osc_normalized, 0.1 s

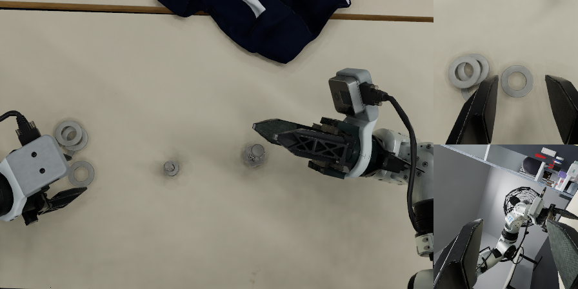R 321 -52 158, 18 91 37, 32 30 -90, 52. L 292 200 38, 24 -52 -82, -89 -45 2, 38. Camera 241 10 683, 13 0 -99, -3 -100 0

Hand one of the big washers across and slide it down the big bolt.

[0.000, 0.000, 0.000, 0.000, 0.000, 0.000, -0.30, 0.006, 0.007, -0.015, -0.005, -0.001, -0.060, 0.03]
